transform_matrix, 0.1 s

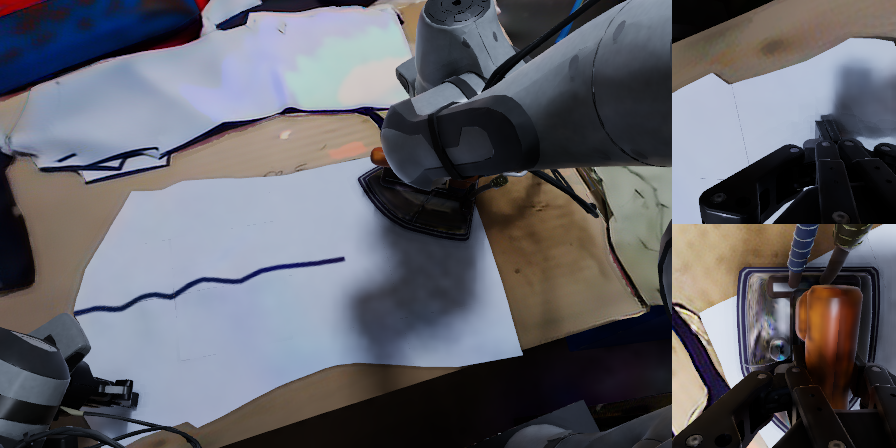R 467 -278 96, -9 -11 -99, -82 57 1, 32. L 306 290 15, -16 -32 -93, 30 88 -36, 0. Camera 135 23 857, 37 -13 -92, -34 -94 0
right matrix: -0.559 -0.825 -0.087 0.467 -0.817 0.565 -0.114 -0.278 0.143 0.007 -0.990 0.096; gripper: 0.032
left matrix: -0.940 0.301 -0.163 0.306 0.339 0.885 -0.320 0.290 0.048 -0.356 -0.933 0.015; gripper: 0.000

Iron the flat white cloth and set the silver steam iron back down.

right matrix: -0.550 -0.832 -0.078 0.471 -0.823 0.555 -0.117 -0.274 0.140 0.000 -0.990 0.111; gripper: 0.000
left matrix: -0.939 0.301 -0.169 0.305 0.340 0.889 -0.307 0.290 0.058 -0.346 -0.937 0.011
